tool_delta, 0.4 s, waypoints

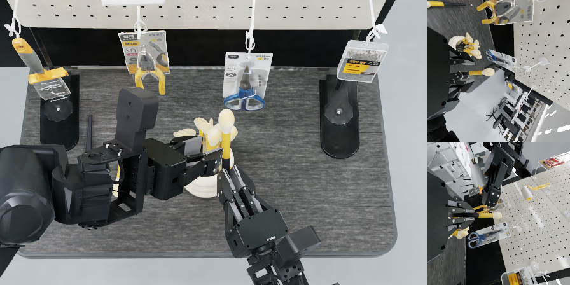R 26 902 321, -41 -8 91, 86 29 42, 12. L -14 844 343, 68 55 49, 72 -37 -59, 37. Camera 1143, 0 92 39, 100 0 0

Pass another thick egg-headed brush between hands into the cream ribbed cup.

R506488503504508502488 L509506493497498500501
